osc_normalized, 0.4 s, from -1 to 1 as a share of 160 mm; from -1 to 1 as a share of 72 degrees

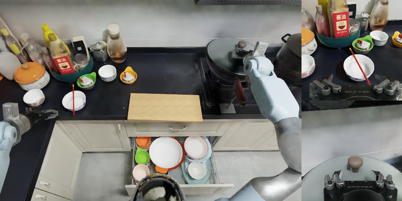R 792 -483 254, 89 -22 -40, -26 -96 -4, 70. L 477 492 167, 79 -7 -61, -9 -100 0, 99. Camera 2 18 891, 58 0 -82, 0 -100 0

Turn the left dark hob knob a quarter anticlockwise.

[-0.029, 0.004, 0.016, 0.000, 0.000, 0.000, -0.35, 0.000, 0.000, 0.000, 0.000, 0.000, 0.000, -0.93]
